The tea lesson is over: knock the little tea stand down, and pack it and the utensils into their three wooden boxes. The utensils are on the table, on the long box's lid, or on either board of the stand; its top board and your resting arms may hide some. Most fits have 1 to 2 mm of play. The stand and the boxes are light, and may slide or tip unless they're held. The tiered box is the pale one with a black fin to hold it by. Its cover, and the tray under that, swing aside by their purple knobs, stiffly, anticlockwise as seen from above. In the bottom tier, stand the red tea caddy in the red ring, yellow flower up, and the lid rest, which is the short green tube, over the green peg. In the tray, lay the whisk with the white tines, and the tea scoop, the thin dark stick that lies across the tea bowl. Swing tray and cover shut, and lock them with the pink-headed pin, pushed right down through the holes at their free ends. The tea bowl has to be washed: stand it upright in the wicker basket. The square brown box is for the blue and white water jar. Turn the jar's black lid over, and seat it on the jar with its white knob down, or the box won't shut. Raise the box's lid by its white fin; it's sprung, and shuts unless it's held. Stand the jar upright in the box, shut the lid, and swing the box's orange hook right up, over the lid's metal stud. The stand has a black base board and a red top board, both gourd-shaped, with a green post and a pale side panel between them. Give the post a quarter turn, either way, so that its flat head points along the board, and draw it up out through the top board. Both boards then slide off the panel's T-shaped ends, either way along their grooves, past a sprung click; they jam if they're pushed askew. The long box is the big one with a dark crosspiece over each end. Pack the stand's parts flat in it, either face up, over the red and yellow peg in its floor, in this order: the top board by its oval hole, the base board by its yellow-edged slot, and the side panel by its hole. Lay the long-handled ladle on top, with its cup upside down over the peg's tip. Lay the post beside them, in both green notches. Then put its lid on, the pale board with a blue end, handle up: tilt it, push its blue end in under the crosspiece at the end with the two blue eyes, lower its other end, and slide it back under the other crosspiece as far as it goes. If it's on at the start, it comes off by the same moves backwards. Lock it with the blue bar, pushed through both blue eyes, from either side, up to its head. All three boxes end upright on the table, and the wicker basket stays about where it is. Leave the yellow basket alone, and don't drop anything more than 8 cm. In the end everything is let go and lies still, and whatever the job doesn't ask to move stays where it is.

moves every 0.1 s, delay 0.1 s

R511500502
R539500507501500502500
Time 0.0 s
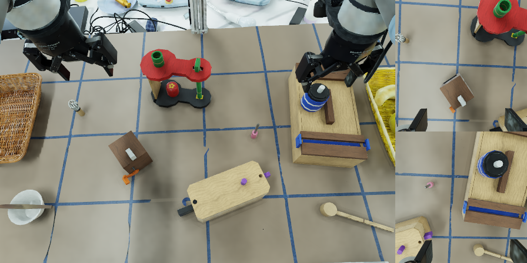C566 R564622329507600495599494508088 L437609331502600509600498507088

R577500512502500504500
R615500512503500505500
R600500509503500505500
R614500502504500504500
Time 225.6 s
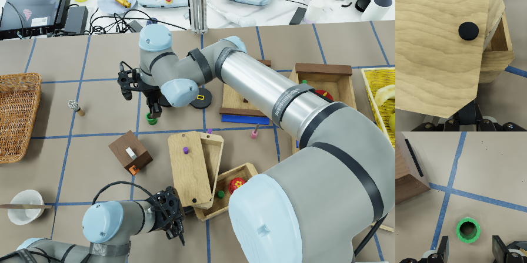C566 R451688354477597494472500596054 L478702273543589516535500406017

R495521498
R495522497
R495522498
R495520498
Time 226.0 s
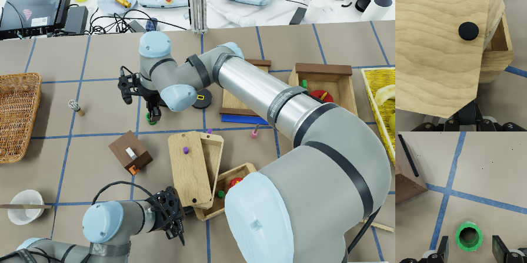C566 R449693354476597494472500596054 L478702273543589516535500406017

R496515498
R498510498
R499505499500500500460
R500502499500500500460
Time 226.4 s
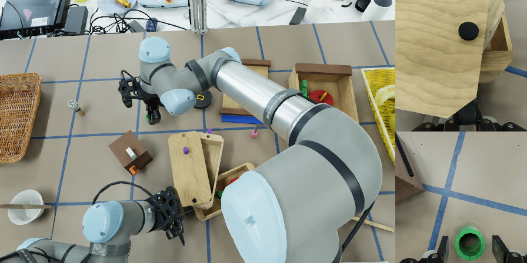C566 R448697354476597494472500596054 L478702273543589516535500406017

R500501499500500500460
hold
R500500499500500500462
R500500499500500500466
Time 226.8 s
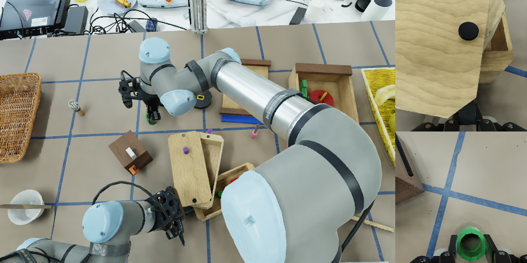C566 R448697354476597494472499596035 L478702273543589516535500406017

R500490499500500500466
R500480499500500500466
R510464488500508500490
R519449477500517500490
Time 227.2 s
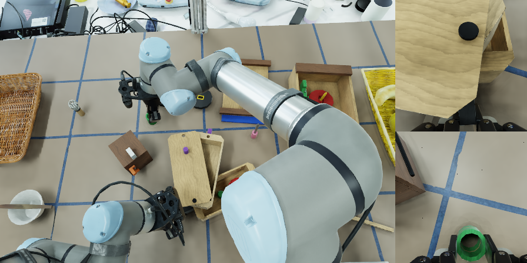C566 R449696353477597493472500596035 L478702273543589516535500406017

R529439466500524500490
R535435459500529500490
R539432456500532500490
R531448466500525500490
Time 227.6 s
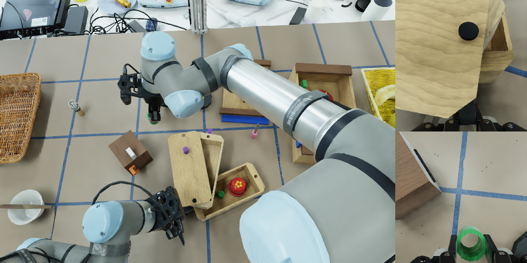C566 R454683346476597497489500599035 L478702273543589516535500406017

R532447465500526500490
R523463475500518500490
R516474483500513500490
R510484490500508500490
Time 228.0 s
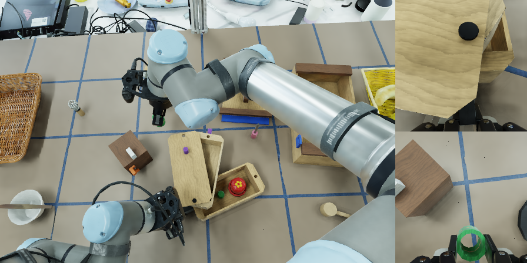C566 R461671338476597502510500600035 L478702273543589516535500406017

R505491495500504500490
R503495498
R502497499
R502498500
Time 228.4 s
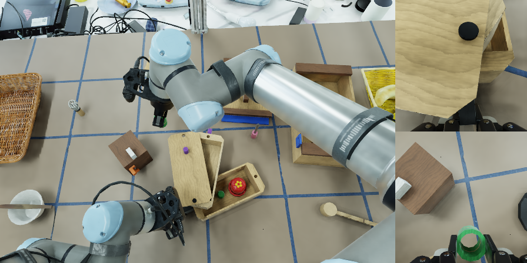C566 R463668337476597503515500599035 L478702273543589516535500406017

R501498500
R501499500
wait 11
R505499498
R520496493500501500490
R541492485500502500490
R564490475500504500490
R584489462500505500490
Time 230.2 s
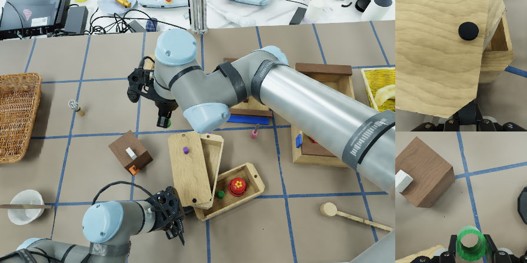C566 R468667335476597504516500599035 L478702273543589516535500406017

R599492448500507500490
R607497435500507501490
R607504425500508501490
R581505439500506501490
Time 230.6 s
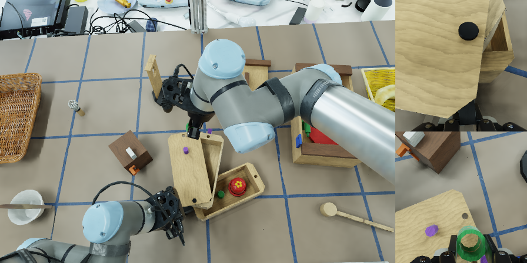C566 R490664324476597505521500598035 L478702273543589516535500406017

R573511437500506500490
R564514439500505500490
R556516442500505500490
R544515452500504500490
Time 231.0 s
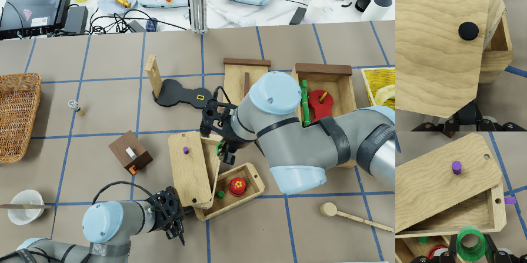C566 R510666309476597506526500596035 L478702273543589516535500406017

R529511466
R517507480
R508504489
R503502495
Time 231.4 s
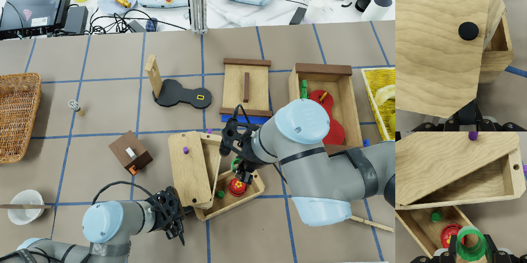C566 R519669300477597507529500596035 L478702273543589516535500406017

R501501498
hold
R486511488
R463530464
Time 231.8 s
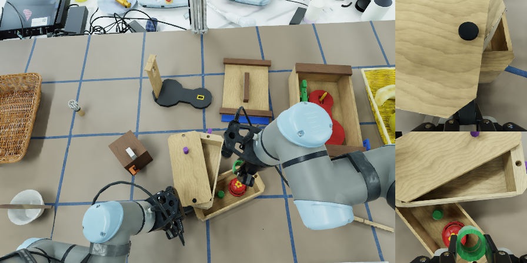C566 R519670299477597507529500596035 L478702273543589516535500406017

R452540450
R458536455
R471525467
R484515480
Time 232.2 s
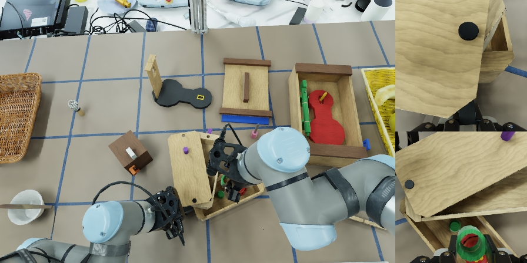C566 R510677290476597507529500596035 L478702273543589516535500406017

R492508490
R496504495
R498502498
R499501499
